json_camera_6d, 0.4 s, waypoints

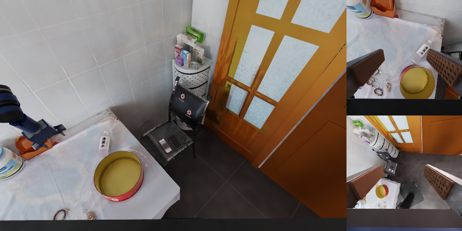R 513 -3 332, 0 14 99, 77 64 -10, 75. L -564 118 790, -22 37 90, 65 -63 42, 75. Base. Camera 1013, -1 -66 -75
{"right": {"position": [0.513, -0.003, 0.332], "rotation": [0.643, -0.758, 0.108, 0.766, 0.636, -0.095], "gripper": 0.075}, "left": {"position": [-0.564, 0.118, 0.790], "rotation": [-0.725, -0.681, 0.104, 0.653, -0.631, 0.420], "gripper": 0.075}, "base": [0.000, 0.000, 0.000]}

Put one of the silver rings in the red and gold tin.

{"right": {"position": [0.513, -0.003, 0.332], "rotation": [0.641, -0.759, 0.108, 0.767, 0.634, -0.096], "gripper": 0.075}, "left": {"position": [-0.526, 0.289, 0.815], "rotation": [-0.811, -0.533, 0.241, 0.576, -0.656, 0.488], "gripper": 0.075}, "base": [0.000, 0.000, 0.000]}
